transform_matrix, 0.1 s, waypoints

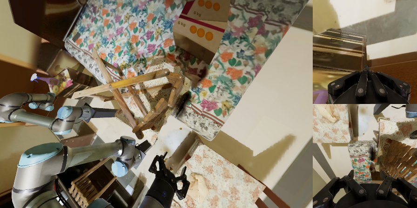R 372 -584 1004, 47 2 -88, 2 100 3, 87. L -243 1096 468, 16 53 -83, -96 28 0, 0. Camera 555 -513 1458, -6 28 -96, 54 -80 -27
right matrix: -0.880 0.024 0.474 0.372 0.037 0.999 0.018 -0.584 -0.473 0.034 -0.881 1.004; gripper: 0.087
left matrix: -0.235 -0.959 0.159 -0.243 -0.796 0.283 0.535 1.096 -0.558 -0.001 -0.830 0.468; gripper: 0.000

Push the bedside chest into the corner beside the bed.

left matrix: -0.257 -0.951 0.173 -0.242 -0.788 0.310 0.531 1.110 -0.559 0.000 -0.829 0.469
